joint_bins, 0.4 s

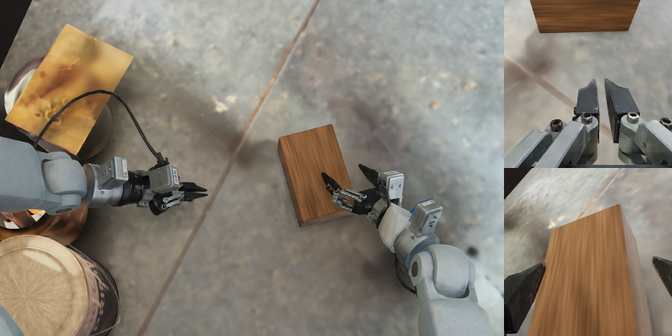R joints -59 64 1 71 37 -12 -29, 483 -71 116, 54 68 -49, 54 -73 -42, 92. L joints -2 -34 107 -85 -62 -28 8, 352 176 125, 32 -71 -62, -88 -47 8, 8. Camera 136 3 1329, 24 8 -97, 31 -95 0

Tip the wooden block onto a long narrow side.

128 128 128 128 128 128 128 233 150 101 109 153 120 124 124 20
